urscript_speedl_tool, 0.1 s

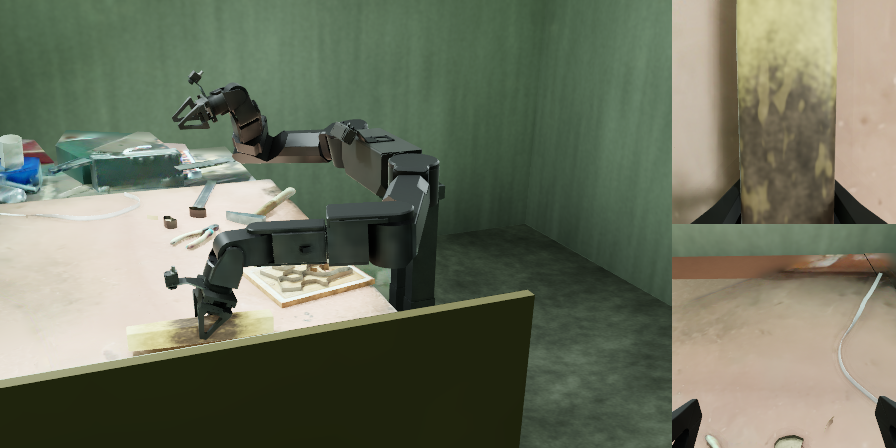R -424 416 1950, -87 37 -33, -35 0 94, 99. L -260 681 1269, -34 93 -10, -32 -1 95, 40. Base. Camera 714, 0 34 94, 100 0 0

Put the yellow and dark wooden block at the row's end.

speedl(in_tool([0.000, 0.000, 0.000, 0.00, 0.00, 0.00]), a=5) # right
rq_move(2) # right
speedl(in_tool([-0.010, 0.003, 0.008, 0.00, -0.05, 0.00]), a=5) # left
rq_move(255) # left
set_base([0.000, 0.000, 0.00])
